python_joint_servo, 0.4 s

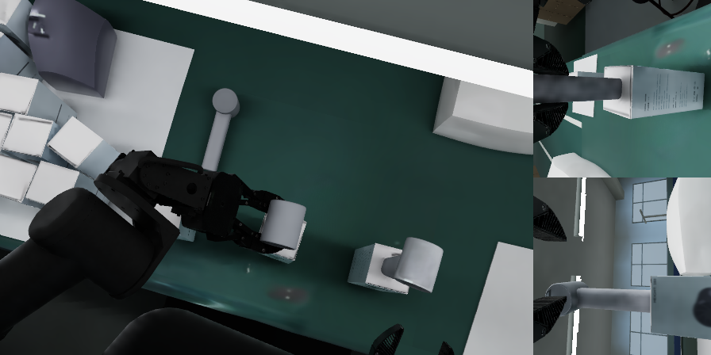R joints 49 -28 26 -89 -147 65 72, 134 -222 279, 97 -10 21, 10 99 0, 62. L joints 12 34 -25 -144 160 -45 69, 233 11 265, 1 -74 -67, 100 1 0, 30. Camera 159 12 964, 20 6 -98, 27 -96 0
right.servo_j([0.847, -0.493, 0.459, -1.551, -2.560, 1.131, 1.265])
right.gripper.move(0.062)
left.servo_j([0.208, 0.589, -0.440, -2.514, 2.795, -0.789, 1.212])
left.gripper.move(0.030)

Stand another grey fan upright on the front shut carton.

right.gripper.move(0.064)
left.servo_j([0.213, 0.590, -0.434, -2.511, 2.800, -0.780, 1.211])
left.gripper.move(0.050)
